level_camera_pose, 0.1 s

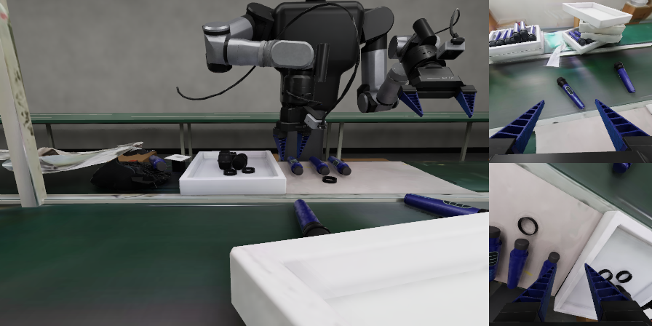R 142 183 769, -1 100 0, -89 -1 -45, 57. L 476 43 620, -12 60 -79, -99 -1 15, 103. Camera 262, 0 26 97, 100 0 0
R535546442499600500411499455057 L619511405488560421401499515103

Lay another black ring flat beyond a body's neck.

R528544444499600500412499453057
